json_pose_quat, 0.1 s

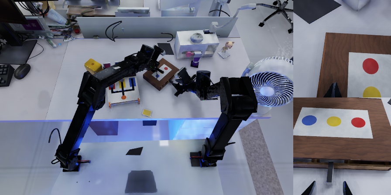R 406 -201 32, 61 59 -53, 70 -71 1, 29. L 506 -100 62, 53 -48 -70, -67 -74 0, 0. Camera -121 -16 832, 48 -2 -88, -3 -100 1
{"right": {"position": [0.406, -0.201, 0.032], "rotation": [0.181, -0.809, -0.333, -0.449], "gripper": 0.029}, "left": {"position": [0.506, -0.100, 0.062], "rotation": [0.138, 0.861, -0.332, 0.359], "gripper": 0.000}}

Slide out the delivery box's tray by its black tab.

{"right": {"position": [0.412, -0.195, 0.027], "rotation": [0.181, -0.809, -0.333, -0.450], "gripper": 0.030}, "left": {"position": [0.504, -0.100, 0.051], "rotation": [0.137, 0.863, -0.333, 0.355]}}
